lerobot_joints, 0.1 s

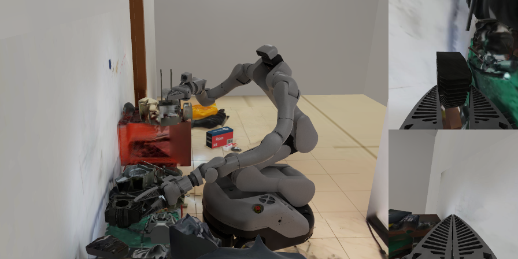R joints -15 -39 -34 -134 55 -35 -14, 593 110 476, 70 72 5, 71 -69 14, 0. L joints 25 33 28 -66 48 16 -3, 814 406 95, 96 15 -25, -25 -2 -97, 70. Camera 1066 1746 934, -32 -88 -34, -94 35 0
{"right_j1.pos": -15.4, "right_j2.pos": -39.2, "right_j3.pos": -33.5, "right_j4.pos": -133.6, "right_j5.pos": 54.9, "right_j6.pos": -34.7, "right_j7.pos": -13.5, "right_grip.pos": 0, "left_j1.pos": 25.4, "left_j2.pos": 32.8, "left_j3.pos": 27.6, "left_j4.pos": -65.7, "left_j5.pos": 48.1, "left_j6.pos": 16.3, "left_j7.pos": -3.5, "left_grip.pos": 59}

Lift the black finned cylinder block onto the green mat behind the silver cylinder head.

{"right_j1.pos": -15.4, "right_j2.pos": -39.2, "right_j3.pos": -33.5, "right_j4.pos": -133.6, "right_j5.pos": 54.9, "right_j6.pos": -34.7, "right_j7.pos": -13.6, "right_grip.pos": 0, "left_j1.pos": 23.7, "left_j2.pos": 31.1, "left_j3.pos": 28.1, "left_j4.pos": -61.3, "left_j5.pos": 48.2, "left_j6.pos": 14.8, "left_j7.pos": 0.5, "left_grip.pos": 25}
